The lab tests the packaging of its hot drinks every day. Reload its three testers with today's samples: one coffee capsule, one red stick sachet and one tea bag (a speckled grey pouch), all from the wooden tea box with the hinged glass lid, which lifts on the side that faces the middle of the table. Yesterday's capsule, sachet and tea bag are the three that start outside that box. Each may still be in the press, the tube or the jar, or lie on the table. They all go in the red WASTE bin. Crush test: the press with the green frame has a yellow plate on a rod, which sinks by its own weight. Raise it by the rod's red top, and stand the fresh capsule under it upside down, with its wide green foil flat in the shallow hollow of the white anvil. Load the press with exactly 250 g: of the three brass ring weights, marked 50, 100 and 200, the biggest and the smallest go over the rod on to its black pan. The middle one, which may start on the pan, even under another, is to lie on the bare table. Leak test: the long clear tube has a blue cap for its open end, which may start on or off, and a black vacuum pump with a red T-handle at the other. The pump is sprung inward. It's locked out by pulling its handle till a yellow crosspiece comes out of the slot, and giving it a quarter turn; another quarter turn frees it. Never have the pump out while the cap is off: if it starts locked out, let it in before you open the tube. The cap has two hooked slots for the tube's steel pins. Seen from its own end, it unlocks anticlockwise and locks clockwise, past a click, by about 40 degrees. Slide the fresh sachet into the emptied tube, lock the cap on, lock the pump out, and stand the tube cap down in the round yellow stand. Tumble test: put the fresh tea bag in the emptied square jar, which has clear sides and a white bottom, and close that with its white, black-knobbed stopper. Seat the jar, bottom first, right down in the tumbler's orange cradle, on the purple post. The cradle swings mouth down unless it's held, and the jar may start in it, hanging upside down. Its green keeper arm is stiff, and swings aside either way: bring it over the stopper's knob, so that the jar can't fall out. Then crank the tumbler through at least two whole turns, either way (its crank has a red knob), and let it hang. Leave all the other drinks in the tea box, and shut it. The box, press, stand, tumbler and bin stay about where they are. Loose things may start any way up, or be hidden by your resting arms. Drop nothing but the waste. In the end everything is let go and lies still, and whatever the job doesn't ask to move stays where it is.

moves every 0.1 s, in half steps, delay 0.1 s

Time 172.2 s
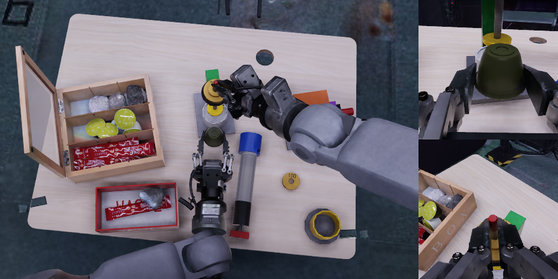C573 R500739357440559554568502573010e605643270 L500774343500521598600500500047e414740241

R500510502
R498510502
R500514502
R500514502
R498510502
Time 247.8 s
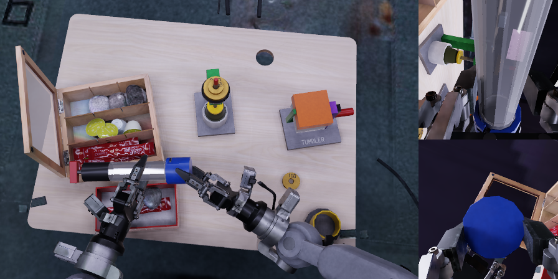C573 R480739310416476549505586551055e613708235 L465742317535518592493403521040e375709186

R506502504512500499490
R512502505498500500490
R512500505
R514500505494502498490
R516500505490502499490
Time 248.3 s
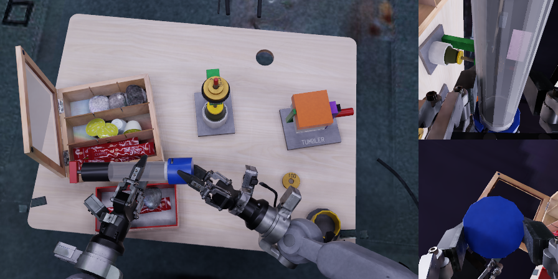C573 R481739310416473547504583555055e612709236 L465742317535518592493403521040e375709186

R516500505490502499490
R510500505e507498487
R504500504e501502490
R504500504
R502500504
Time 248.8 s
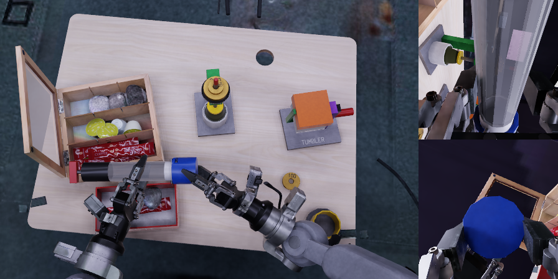C573 R483739310416476549505586551055e614707233 L465742317534518592493403521040e375709186

R502500504
R502500504
R502500504
R502500504
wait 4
R526500502
R552498502
R560504503500500494490
R554510502499500488490
R542520503500500476490
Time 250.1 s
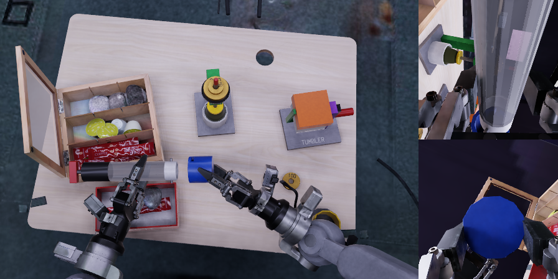C573 R493740311416479549508586550055e618703230 L465742317534517592493403521040e375709186

R530530502501498466490
R524530502501498464490
R524530502501498464490e520464480
R526530500501498464490e518468480
R528528504501500464490
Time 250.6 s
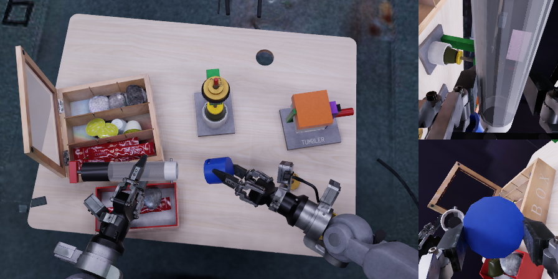C573 R502750313413507549535579550055e625692227 L465742317534517592493403521040e375709186

R524530504501498464490
R522528504503498464490
R524530502501498464490
R522530500501498464490
R522530502501498464490
